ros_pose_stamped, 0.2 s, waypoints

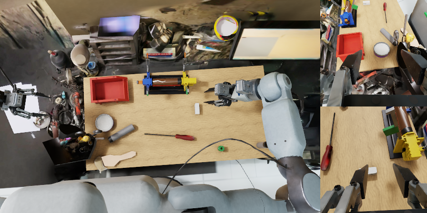R 357 -363 282, 8 64 -77, 99 -12 0, 41. L 341 231 407, -12 -81 -57, -99 14 0, 61. Camera 145 -157 1460, 16 -1 -99, -7 -100 0
right_pose: {position: {x: 0.3566, y: -0.3631, z: 0.2819}, orientation: {x: -0.702, y: -0.625, z: -0.257, w: 0.226}}
right_gripper: {position: 0.0406}
left_pose: {position: {x: 0.3411, y: 0.2305, z: 0.4068}, orientation: {x: 0.581, y: -0.669, z: 0.304, w: 0.351}}
left_gripper: {position: 0.0605}

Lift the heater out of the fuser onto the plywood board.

right_pose: {position: {x: 0.4139, y: -0.3653, z: 0.2928}, orientation: {x: -0.701, y: -0.647, z: -0.222, w: 0.203}}
right_gripper: {position: 0.0410}
left_pose: {position: {x: 0.3410, y: 0.2305, z: 0.4067}, orientation: {x: 0.580, y: -0.669, z: 0.304, w: 0.350}}
left_gripper: {position: 0.0597}
